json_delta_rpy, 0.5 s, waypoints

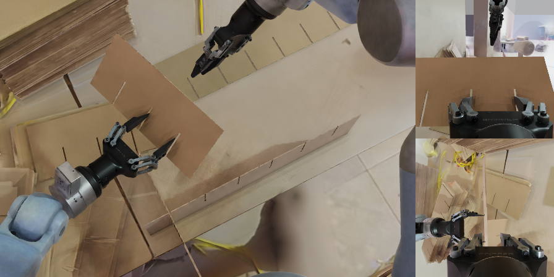R 530 -150 303, -6 70 -71, 17 -70 -70, 31. L 496 -39 210, 27 -93 -26, -96 -28 3, 74. Camera 122 49 1292, 27 -14 -95, -47 -88 0

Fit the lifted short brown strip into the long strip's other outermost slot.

{"right": {"position": {"x": -5.1, "y": 39.1, "z": -33.9}, "rotation": {"roll": 0.6, "pitch": 0.2, "yaw": 0.3}, "grip": 0.31}, "left": {"position": {"x": -7.2, "y": -4.4, "z": -5.2}, "rotation": {"roll": -1.9, "pitch": -2.1, "yaw": -4.1}, "grip": 0.61}}
